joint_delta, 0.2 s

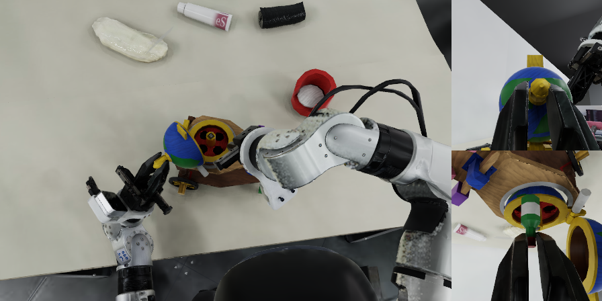R joints -102 -43 58 -6 -24 -47 75, 296 9 201, 47 30 -83, -50 87 3, 7. L joints -22 18 7 15 -60 -27 -73, 280 130 201, 37 -55 74, -84 -54 2, 14. Camera 94 49 686, 37 -5 -93, -13 -99 0

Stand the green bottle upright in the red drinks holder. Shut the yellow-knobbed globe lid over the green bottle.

R454514539529484486470493 L500500500500500500500486
